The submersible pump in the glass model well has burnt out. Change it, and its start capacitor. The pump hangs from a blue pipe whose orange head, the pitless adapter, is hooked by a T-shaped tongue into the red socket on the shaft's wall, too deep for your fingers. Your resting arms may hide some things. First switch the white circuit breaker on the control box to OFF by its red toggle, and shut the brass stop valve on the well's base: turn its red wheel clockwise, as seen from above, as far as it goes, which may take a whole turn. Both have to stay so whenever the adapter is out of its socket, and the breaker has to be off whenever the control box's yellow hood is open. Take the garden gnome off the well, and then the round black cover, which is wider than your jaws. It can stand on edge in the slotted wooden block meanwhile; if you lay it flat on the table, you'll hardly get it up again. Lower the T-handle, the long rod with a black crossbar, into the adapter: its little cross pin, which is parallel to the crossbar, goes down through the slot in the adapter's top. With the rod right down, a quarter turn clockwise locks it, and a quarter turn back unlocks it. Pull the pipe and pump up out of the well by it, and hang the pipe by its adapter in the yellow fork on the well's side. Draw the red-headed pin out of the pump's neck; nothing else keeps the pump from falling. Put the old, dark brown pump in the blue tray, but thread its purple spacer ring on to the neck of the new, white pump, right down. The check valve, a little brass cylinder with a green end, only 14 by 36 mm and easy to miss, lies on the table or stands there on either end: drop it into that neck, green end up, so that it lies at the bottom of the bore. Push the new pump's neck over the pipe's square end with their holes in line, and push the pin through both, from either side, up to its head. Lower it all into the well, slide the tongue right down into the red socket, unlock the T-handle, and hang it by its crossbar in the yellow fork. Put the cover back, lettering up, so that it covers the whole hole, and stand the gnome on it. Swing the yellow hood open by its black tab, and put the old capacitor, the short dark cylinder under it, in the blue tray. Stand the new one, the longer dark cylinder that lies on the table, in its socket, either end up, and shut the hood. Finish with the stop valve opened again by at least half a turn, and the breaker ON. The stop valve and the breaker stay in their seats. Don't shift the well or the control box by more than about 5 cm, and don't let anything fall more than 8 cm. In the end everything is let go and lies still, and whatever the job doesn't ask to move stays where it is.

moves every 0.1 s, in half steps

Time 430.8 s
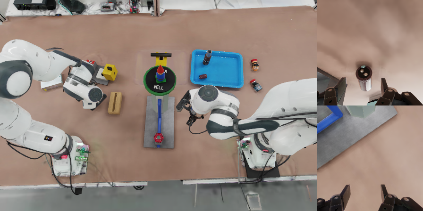C568 R542751331500600504557497582054e629612297 L376774385449575542438502422061e380617324

R462480441498522502500 L502526496494500498500
R456484436496524502500 L502526496494500498500
R447486424496526500500 L502526496494500498500
R458490436494520500500 L504526496494500498500
R452496438494520498500 L504526496494500498500
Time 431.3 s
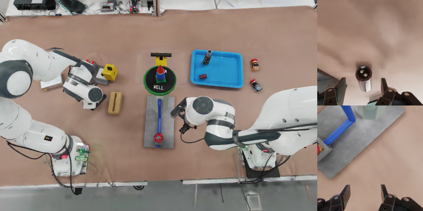C568 R534749320498600505568497573054e628613295 L376774385449575542438502422061e380617324

R446498440494524498500 L502524496
R436498434494526496500 L502520498
R450500448494520496500 L502518498
R439502458494520496500 L504516500
R429506467494524496500 L504516500
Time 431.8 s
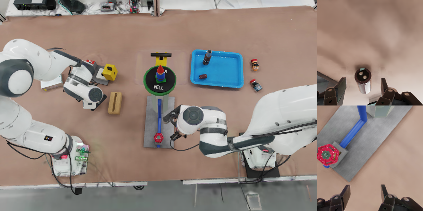C568 R524748310498600505578498562054e621613299 L376775385449576541438501422061e380617325

R417506469496528496500 L504516498
R407510475494530496500 L504516498
R407514483492528496500 L502516498
R414514491492524494500 L502516498
R440514496492516494500 L502516498
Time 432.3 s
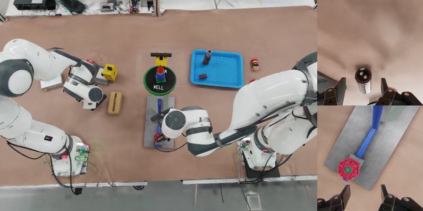C568 R509749307498600505588500548054e608616310 L376775385449576542438501422061e380617326

R452512500494514494500 L502516498
R460508505496512494500 L502516498
R466506507500510494500 L502516498
R470504503500508496500 L502512500
R474506501500506496500 L502508500
